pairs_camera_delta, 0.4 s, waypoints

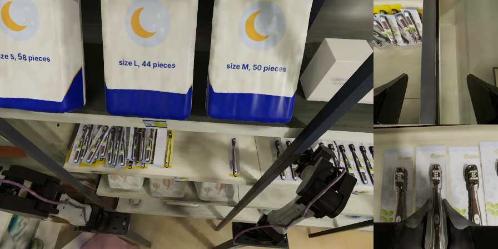R 497 126 989, 9 -46 88, 99 11 -4, 15. L -600 161 719, 2 8 100, -100 -7 3, 87. Camera 912, 2 -55 -84

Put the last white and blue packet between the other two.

R: position x=+0 y=+1 z=+0 rotation rx=+0.0 ry=-0.1 rz=+0.0 grip=+20 | L: position x=+0 y=+0 z=+0 grip=+1
